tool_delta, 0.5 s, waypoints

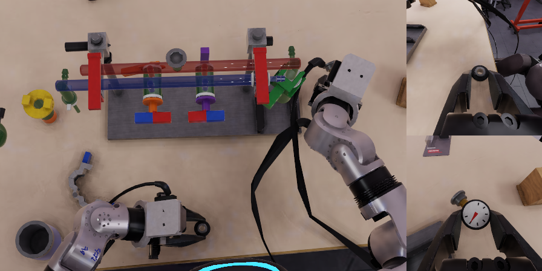R 232 878 348, 29 65 71, 91 5 -42, 42. L -7 881 104, 86 51 0, 2 -2 -100, 25. Camera 927, 0 96 28, 100 0 0

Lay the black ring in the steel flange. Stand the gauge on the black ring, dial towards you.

R502500498500500501458 L502499499500500501475
